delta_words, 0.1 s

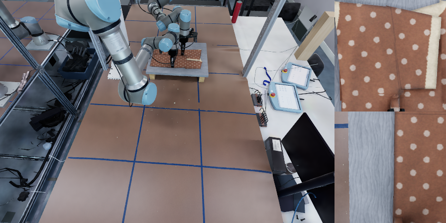R 37 888 1050, 0 100 0, 9 0 100, 12. L 121 881 1193, 0 100 0, -7 0 -100, 11. Camera 1002, 0 82 57, 100 0 0

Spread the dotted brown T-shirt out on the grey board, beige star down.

R up 6 away 2 tipaway 0 close 12 L up 6 away 2 tipaway 0 close 11
